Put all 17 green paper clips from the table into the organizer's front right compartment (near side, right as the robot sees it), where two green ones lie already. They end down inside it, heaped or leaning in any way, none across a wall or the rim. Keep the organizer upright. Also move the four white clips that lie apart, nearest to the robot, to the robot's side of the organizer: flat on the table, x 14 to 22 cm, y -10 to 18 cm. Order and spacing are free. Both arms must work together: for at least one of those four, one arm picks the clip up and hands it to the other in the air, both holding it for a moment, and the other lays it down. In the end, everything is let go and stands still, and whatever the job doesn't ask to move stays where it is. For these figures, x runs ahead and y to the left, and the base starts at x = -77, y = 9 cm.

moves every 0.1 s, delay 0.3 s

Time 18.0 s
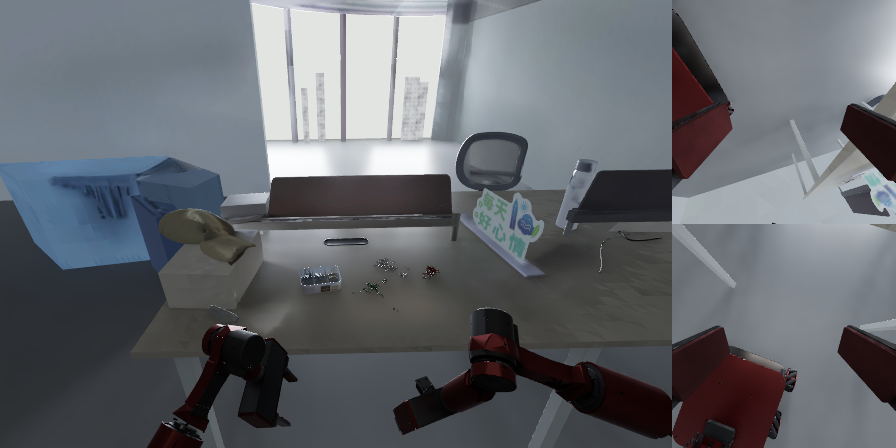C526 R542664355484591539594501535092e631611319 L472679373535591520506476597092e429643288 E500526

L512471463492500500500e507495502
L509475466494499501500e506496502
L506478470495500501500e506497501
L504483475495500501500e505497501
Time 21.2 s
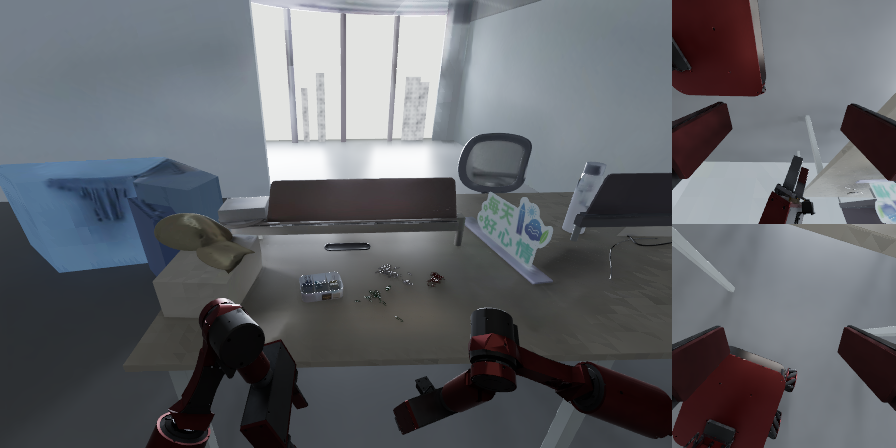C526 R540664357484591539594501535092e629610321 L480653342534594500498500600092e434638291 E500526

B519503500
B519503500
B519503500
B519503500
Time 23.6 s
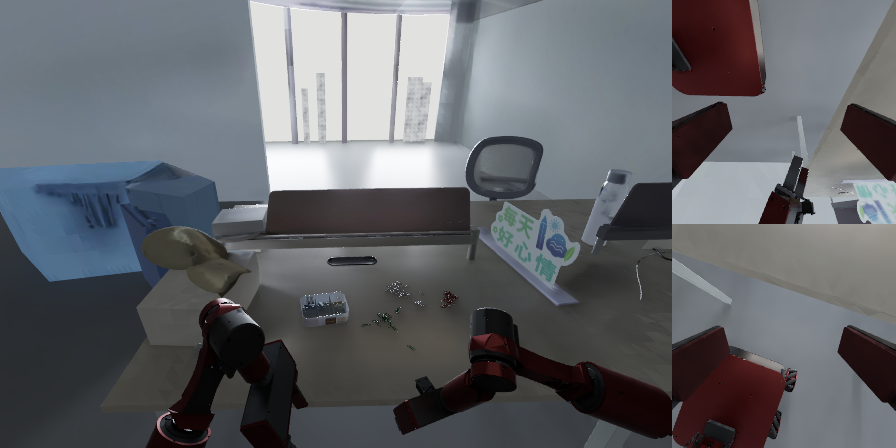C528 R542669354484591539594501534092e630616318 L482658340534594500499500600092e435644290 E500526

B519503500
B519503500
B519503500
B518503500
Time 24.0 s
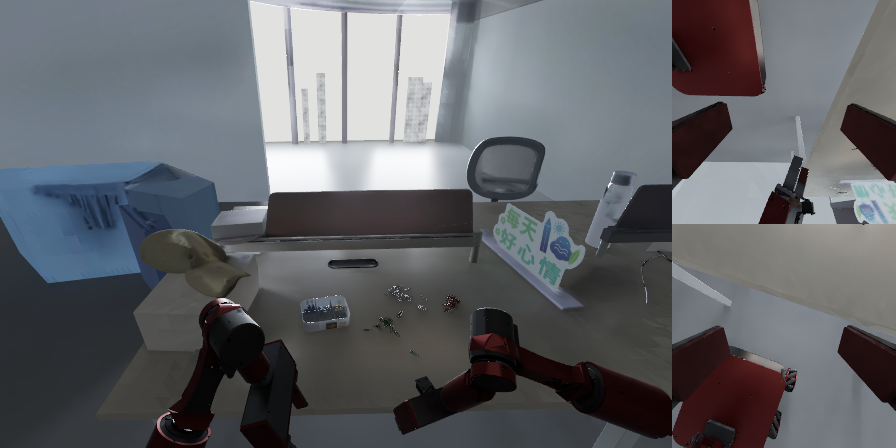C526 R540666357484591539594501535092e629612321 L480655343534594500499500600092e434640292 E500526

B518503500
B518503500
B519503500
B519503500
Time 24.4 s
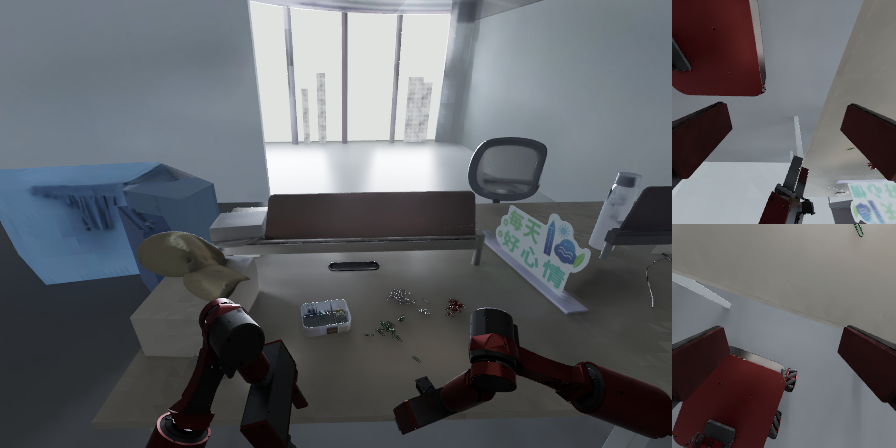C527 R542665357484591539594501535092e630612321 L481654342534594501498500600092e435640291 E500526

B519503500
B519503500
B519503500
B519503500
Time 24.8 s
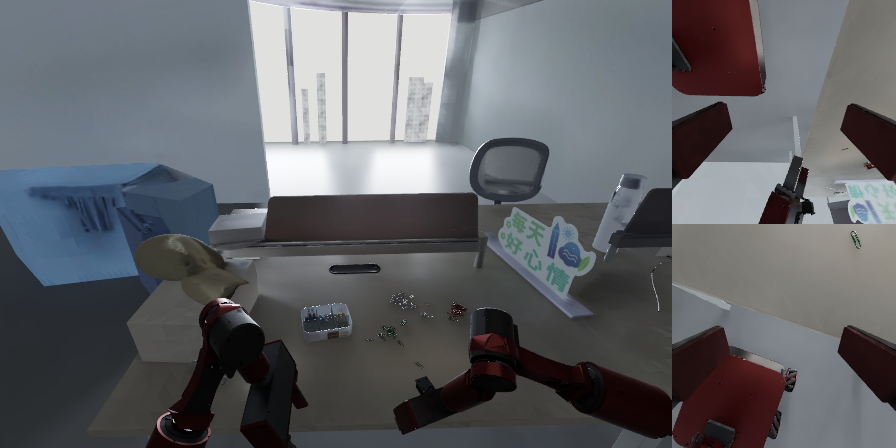C527 R539668355484591540594501534092e627615319 L478657341534594500499500600092e432643291 E500526

B519503500
B519503500
B519503500
B519503500
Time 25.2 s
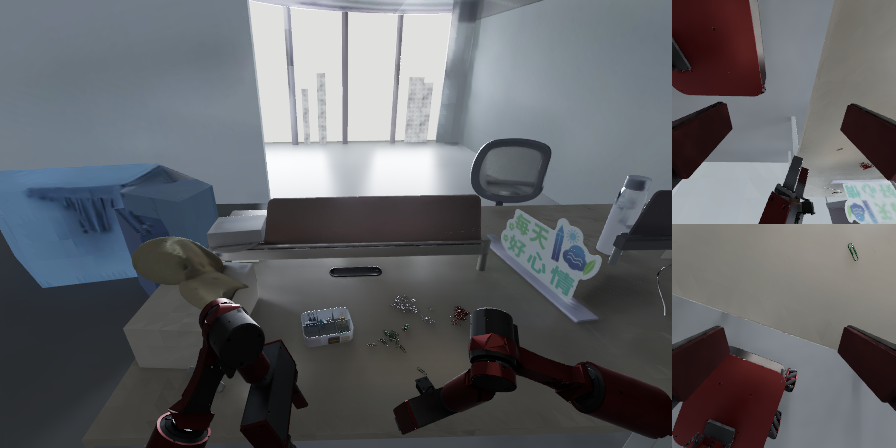C526 R542665356484591539593501536092e631611321 L481654341534594501498500600092e435640290 E500526

B519503500
B519503500
B518503500
B518503500
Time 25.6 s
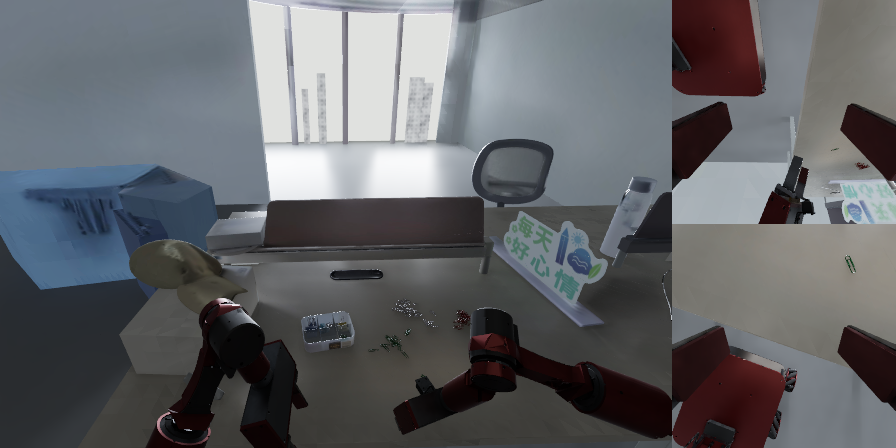C526 R542664358484591539594501535092e630611321 L481653343534594500499500600092e435639292 E500526

B518503500
B519503500
B519503500
B519503500
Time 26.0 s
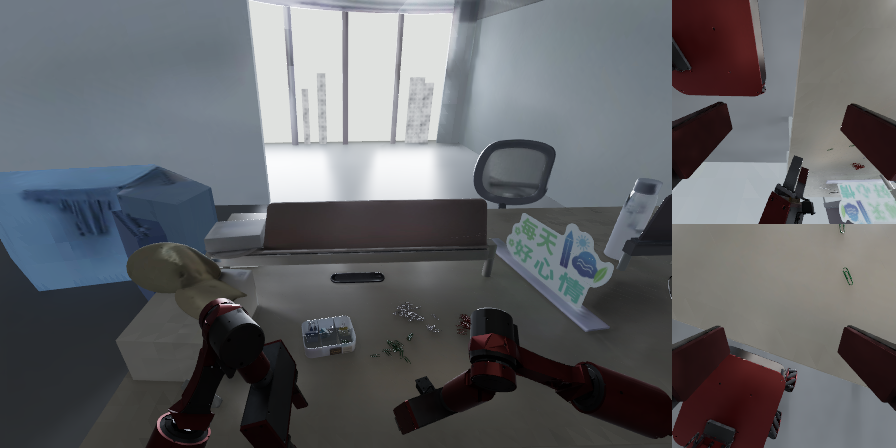C527 R545667355484591539594501535092e633613319 L484656341534594500499500600092e438641289 E500526

B519503500
B519503500
B519503500
B519503500
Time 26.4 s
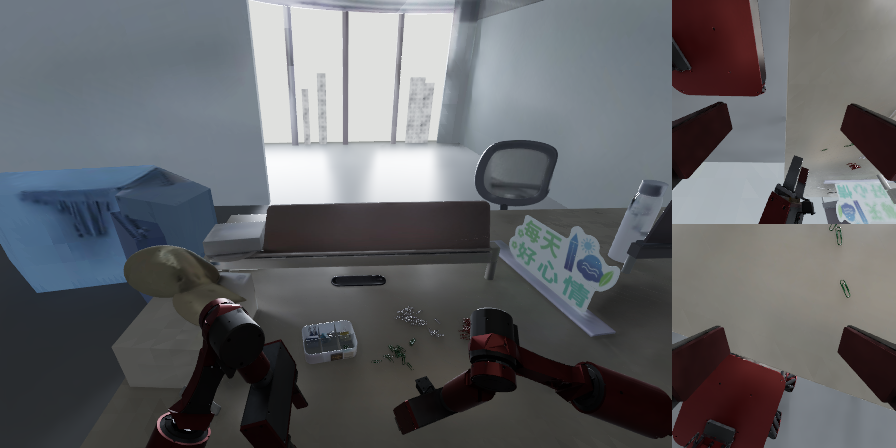C527 R541666356484591539594501535092e630613320 L481655342534594500499500600092e434641291 E500526

B519503500
B519503500
B519503500
B519503500
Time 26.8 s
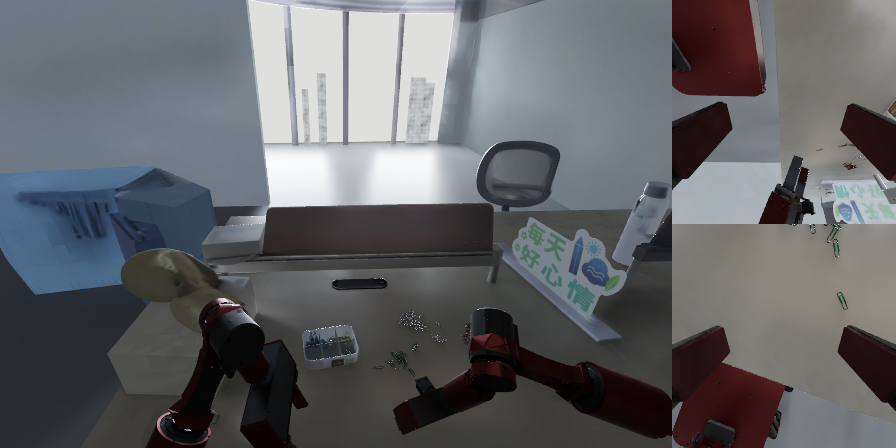C526 R542668359484591539594501534092e630615322 L482657345534594500499500600092e435643294 E500526

B519503500
B518503500
B518503500
B518503500
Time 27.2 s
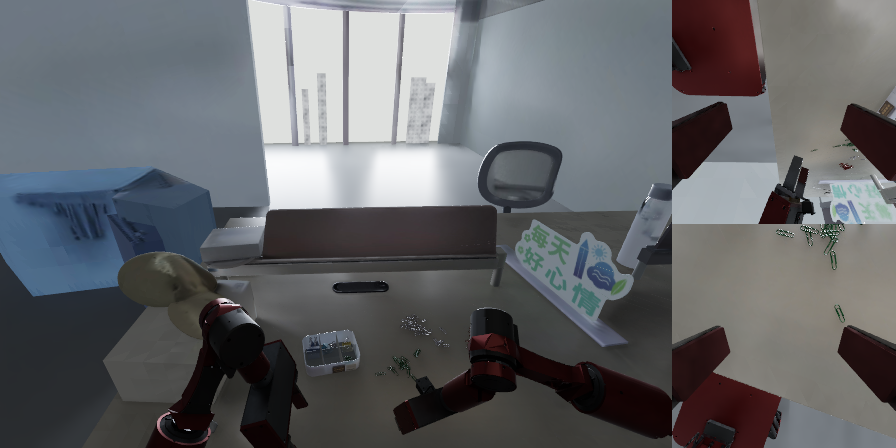C526 R542668352484591539594501535092e631615316 L482657337534594501498500600092e436643286 E500526

B519503500
B519503500
B519503500
B519503500
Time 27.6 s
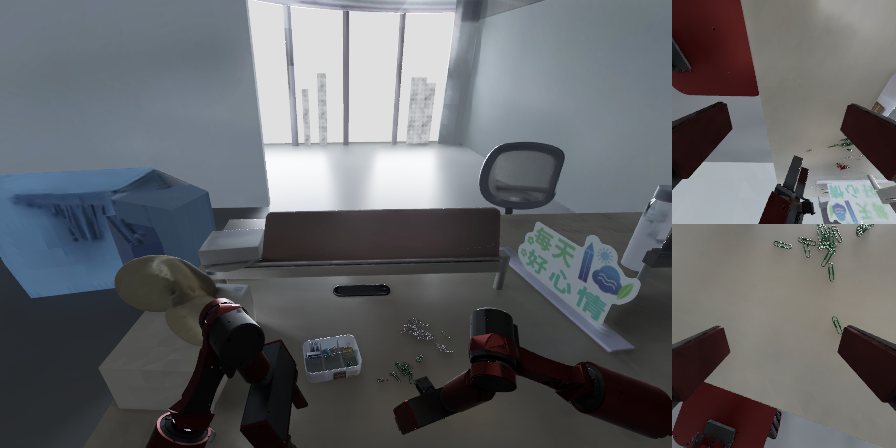C527 R542661361484591539594501535092e631608325 L482650347534594500499500600092e435636295 E500526

B519503500
B519503500
B519503500
B519503500
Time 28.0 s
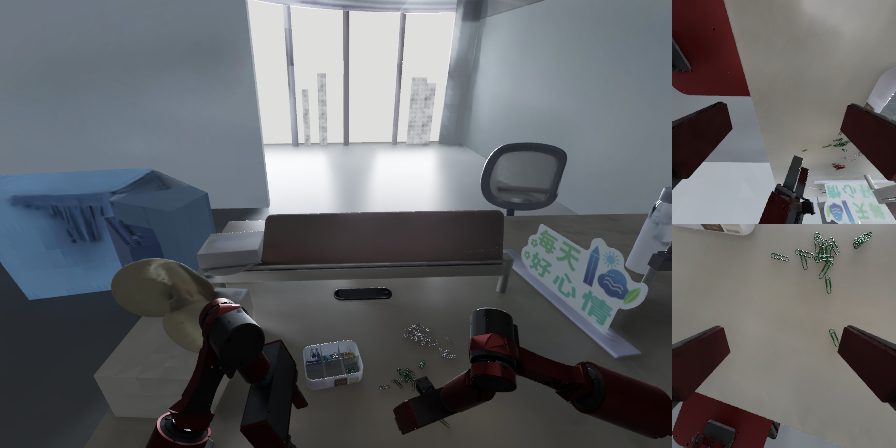C527 R540666361484591539594501534092e628612325 L480655347534594500499500600092e433640296 E500526

B519503500
B519503500
B519503500
B519503500
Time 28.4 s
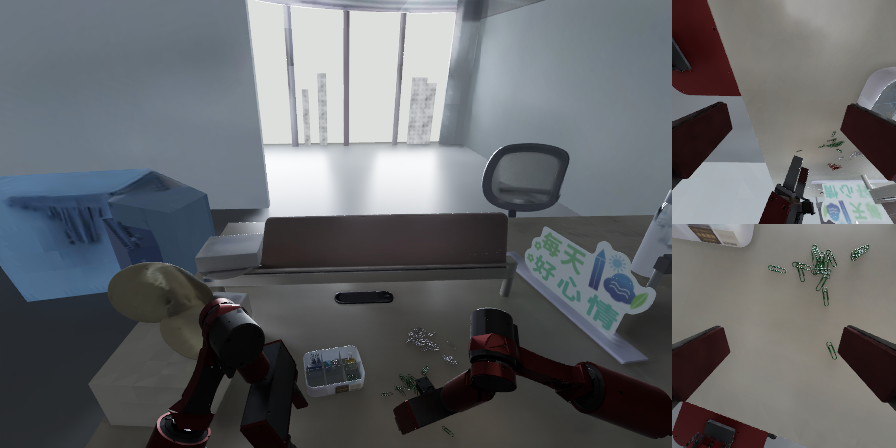C526 R546666356484591539594501535092e635613320 L486655342534594500499500600092e439641291 E500526

B519503500
B518503500
B518503500
B518503500
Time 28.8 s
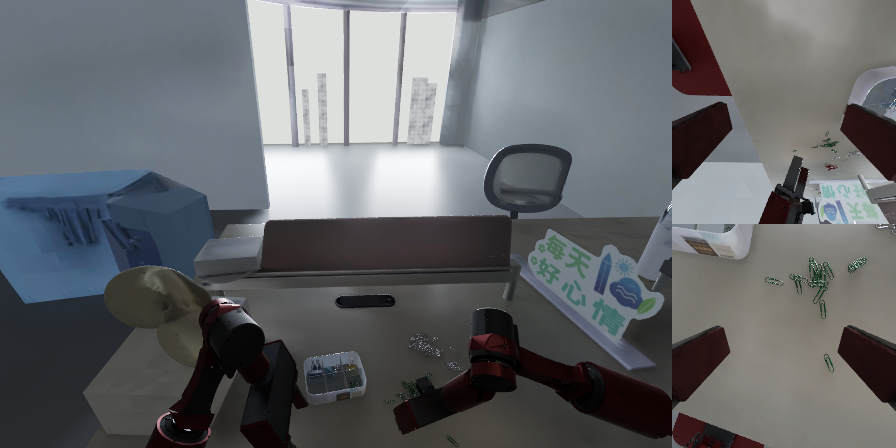C527 R542668356484591539594501535092e630615319 L481657341534594500499500600092e435643290 E500526

B519503500
B519503500
B519503500
B519503500
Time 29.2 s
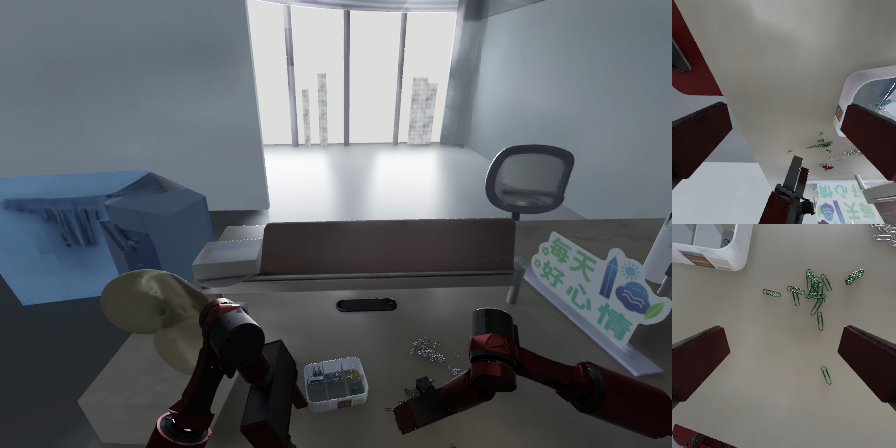C527 R543665356484591539594501535092e632612320 L483654342534594500499500600092e436640291 E500526

B519503500
B519504500
B519504500
B519503500
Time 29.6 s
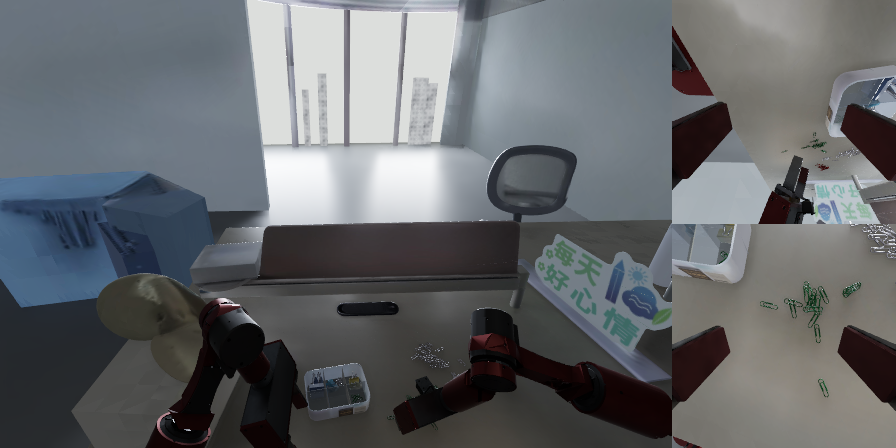C526 R540661359485591540594501534092e628608322 L480650346534594500500500600092e432636295 E500526

B519503500
B519503500
B519503500
B519503500
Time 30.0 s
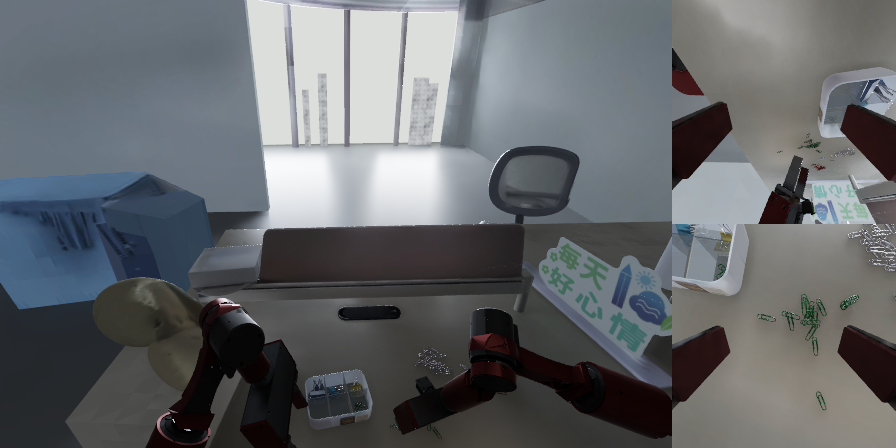C526 R540665355484591539594501535092e629612319 L480654341534594500499500600092e433640290 E500526

B519503500
B518503500
B513502500
B508502500
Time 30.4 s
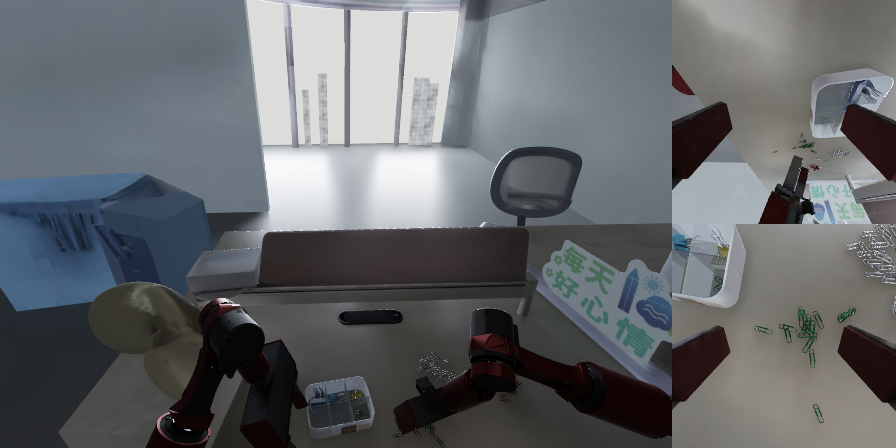C526 R544663354484591539594501535092e633610317 L484652340534594500499500600092e437638289 E500526

hold
hold
hold
hold
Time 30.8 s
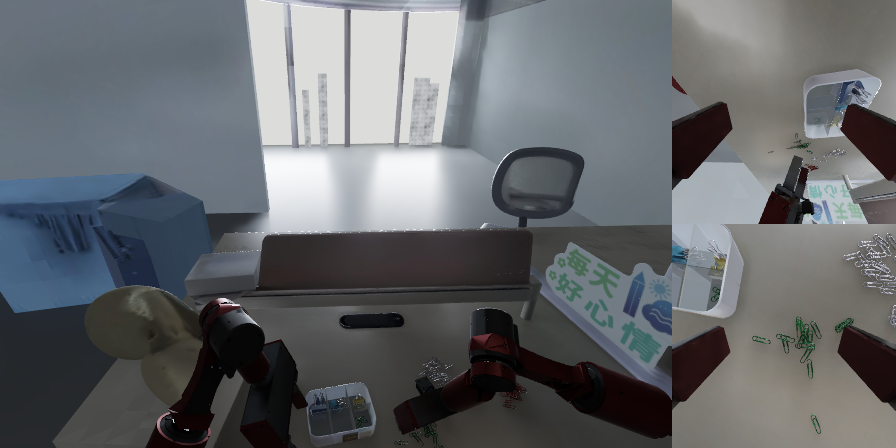C526 R540663356485591540594501534092e628609318 L480652342534594500500500600092e433637291 E500527

E500592
E500592
E500546
E500509
hold
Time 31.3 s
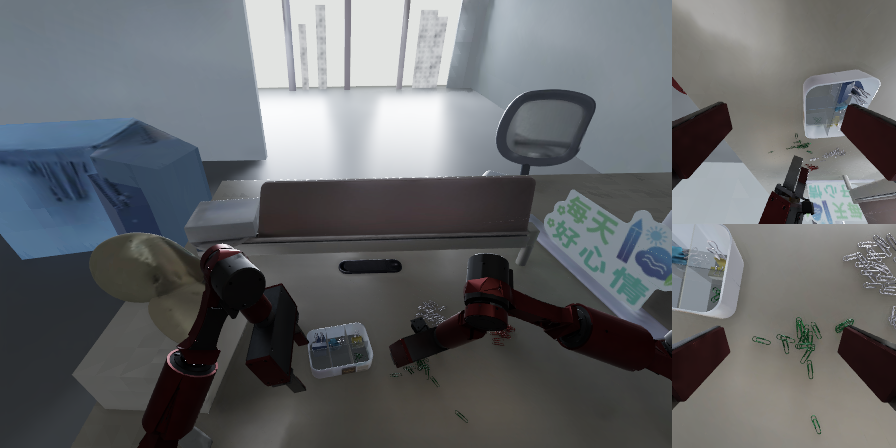C535 R545661355484591539594501535092e634608319 L485650340534594501498500600092e438636289 E500538

hold
R500499500500500500462
R500499500500500500462
R500499500500500500487
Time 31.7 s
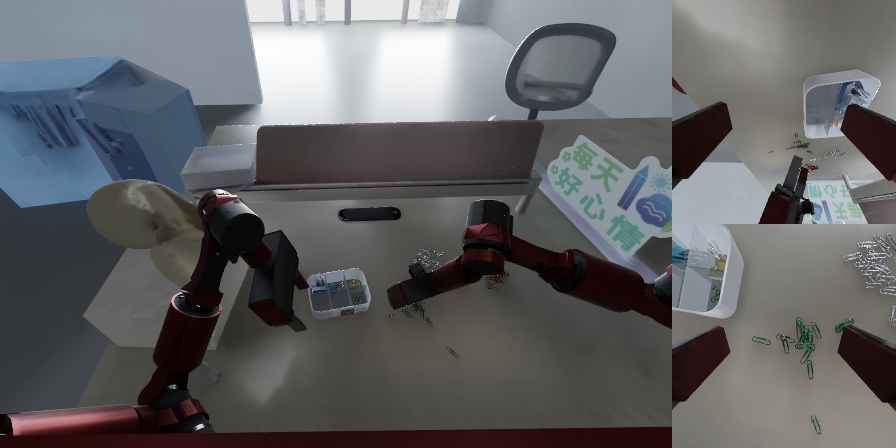C544 R542663354484591539594501535092e630610318 L481652339534594500499500600092e435638288 E500545

hold
hold
hold
hold
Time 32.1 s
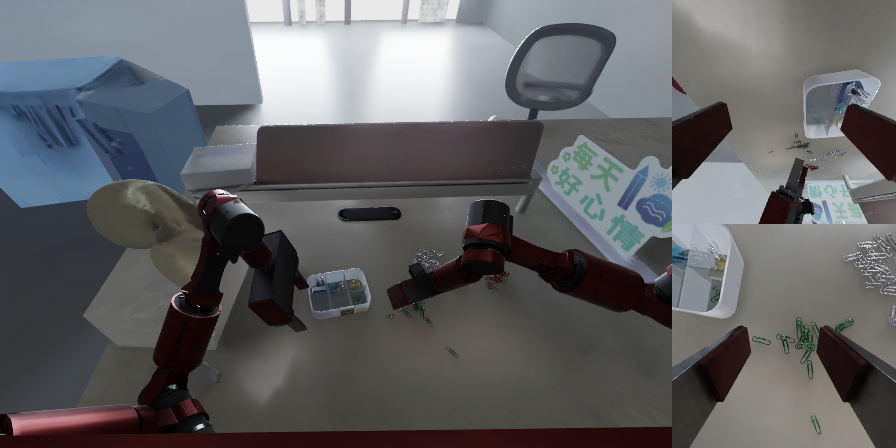C544 R542663354484591539594501535055e630610318 L481652339534594500499500600092e435638288 E500545

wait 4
R499499505500504501500e495503500
R498497515497515503500e484511498
R499498523493527505500e471521496
R501505521488537507500e462529492
R504515510483542507500e457532487
R506524494479541505500e455531484
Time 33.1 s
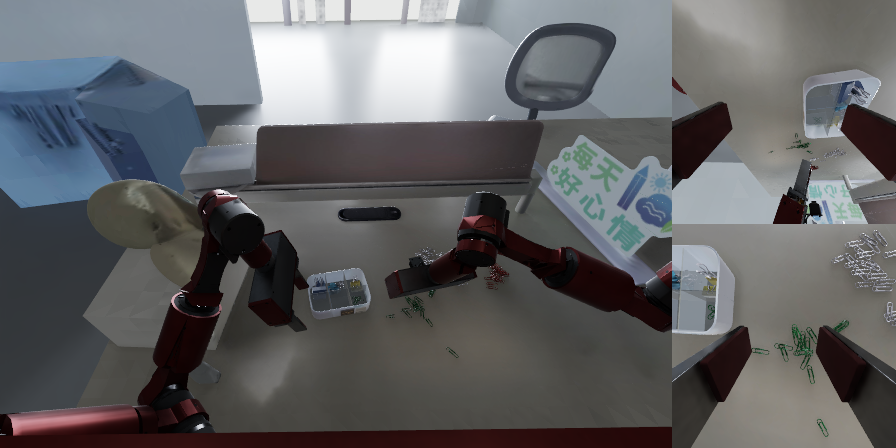C544 R542662361489592538599506512055e623615316 L481652339534594500499500600092e435638288 E500545

R505528480477537503500e459527482
R502526474479529502500e467520484
R500517480486517501500e480512489
R500506491494506500500e492504496
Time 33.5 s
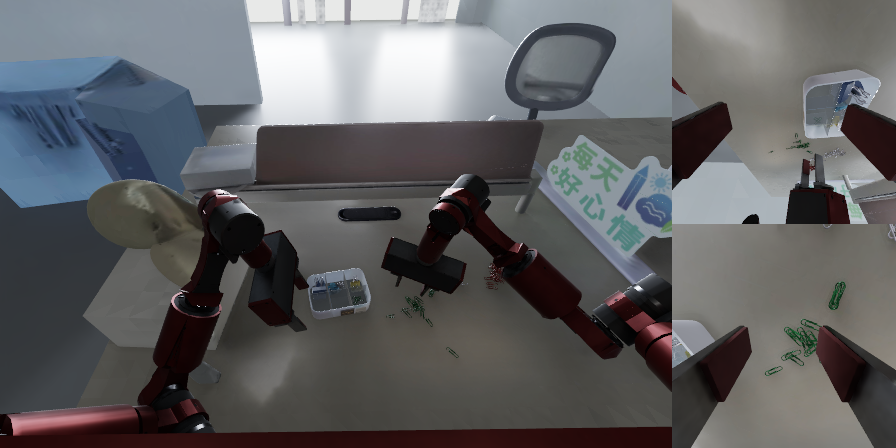C544 R545670361499599517589509456055e609626312 L481652339534594500499500600092e435638288 E500545

R500501498
hold
hold
hold
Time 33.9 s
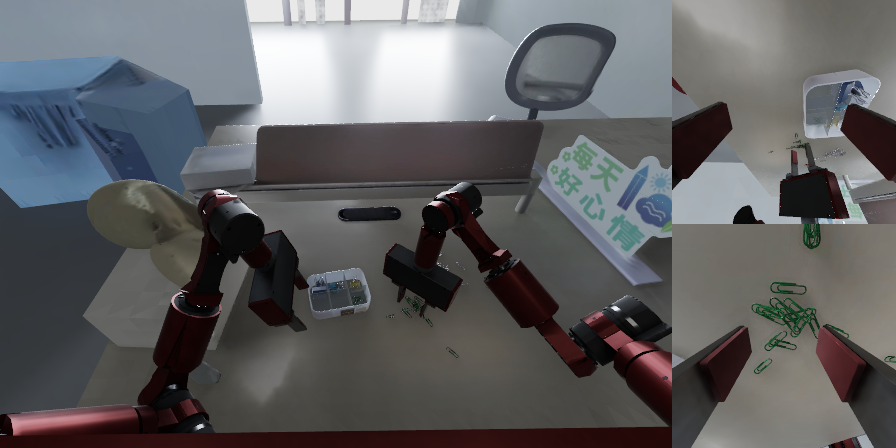C544 R545676355500600499577500436055e601631308 L481652339534594500499500600092e435638288 E500545

R504501504500501500495
R508503508500503500495
R506502506500502500493
R507502506500502500495
R509503508500503500493
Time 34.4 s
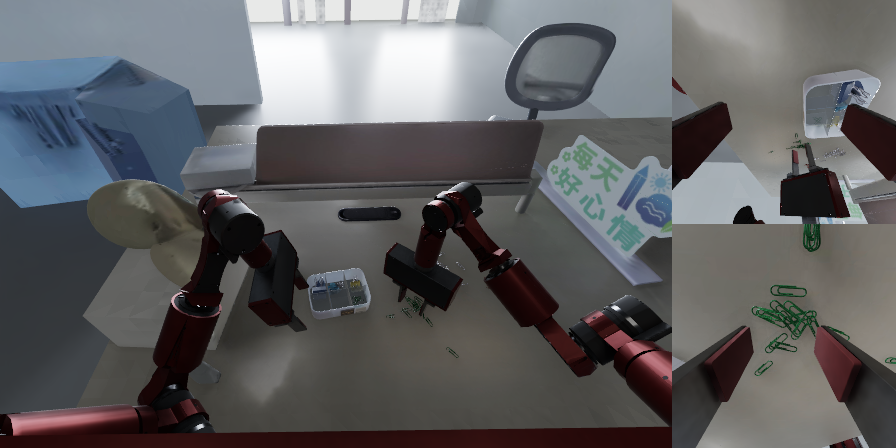C544 R546677356500600499576500435051e601631308 L481652339534594500499500600092e435638288 E500545

R506502506500502500495e498503496
R506501506500502500500e496504496
R508503507500504500500
R506502506
